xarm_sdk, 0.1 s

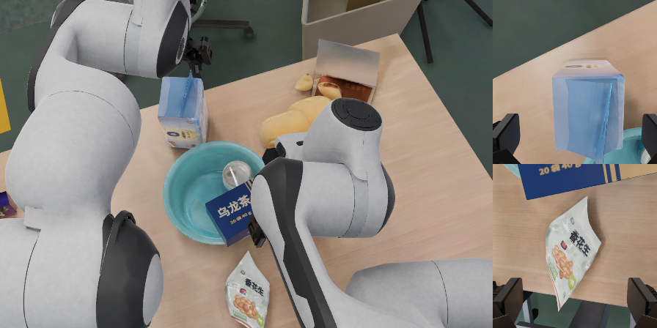R 199 -96 218, -9 31 -94, -5 -95 -31, 73. L 561 -24 271, 15 -3 -99, -44 -90 -4, 85. Camera -88 71 1219, 39 -15 -91, -35 -94 0
right.set_servo_cartesian([199.4, -96.0, 218.3, -161.8, 6.0, -0.8])
right.set_gripper_position(727)
left.set_servo_cartesian([560.7, -24.1, 270.9, -177.5, -8.5, -26.2])
left.set_gripper_position(849)

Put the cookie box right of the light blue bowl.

right.set_servo_cartesian([236.1, -151.6, 226.2, -143.9, -0.5, -3.3])
right.set_gripper_position(728)
left.set_servo_cartesian([555.3, -28.6, 266.1, -179.2, -7.6, -27.0])
left.set_gripper_position(850)
